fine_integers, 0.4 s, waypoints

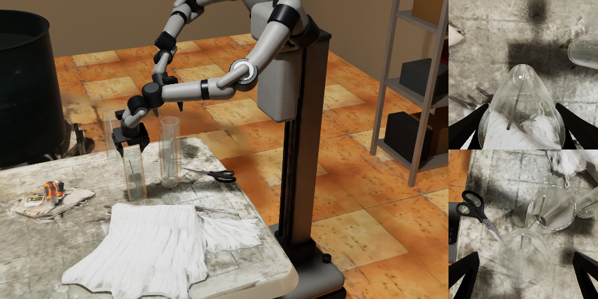R 444 -43 258, -2 55 -84, 100 5 1, 89. L 623 72 197, -4 -27 -96, -100 4 3, 63. Base. Camera 1038 1645 1120, -38 -78 -50, -90 43 0
44449,-4286,25814,-18447,-19381,-5602,8896,62324,7212,19651,20255,-20883,2473,6258,0,0,0

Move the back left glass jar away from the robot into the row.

43988,-4104,25645,-18467,-19345,-5586,8936,62860,6890,19394,20277,-20993,2823,4570,-14,-3,-4
